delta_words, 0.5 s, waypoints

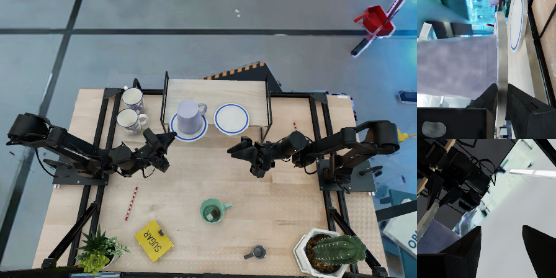R 78 775 292, -97 -21 -13, 24 -75 -62, 35. L -117 820 374, 78 1 62, 0 100 -2, 7. Camera 1026, 0 92 40, 100 0 0

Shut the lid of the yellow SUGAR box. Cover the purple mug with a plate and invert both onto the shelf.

R right 14 down 54 near 40 tipnear 43 ccw 8 tipright 15 open 1 L right 1 down 45 away 45 tipaway 1 ccw 16 close 7
